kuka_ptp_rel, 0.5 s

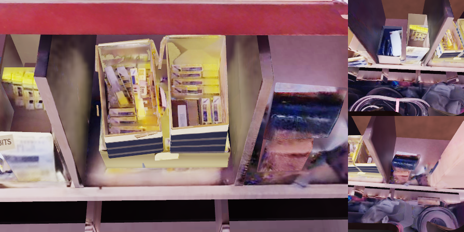R joints 0 71 70 -42 0 -1, 330 -251 317, 73 0 -68, 1 -100 1, 74. L joints -1 72 71 -42 -1 -1, 333 247 313, 73 0 -69, 0 -100 0, 73. Camera 153 0 829, 53 -4 -84, -7 -100 1

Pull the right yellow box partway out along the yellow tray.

R: PTP_REL {A1 6.26, A2 4.94, A3 -0.23, A4 7.90, A5 2.80, A6 2.70}
R: GRIP(21.7)
L: GRIP(73.7)
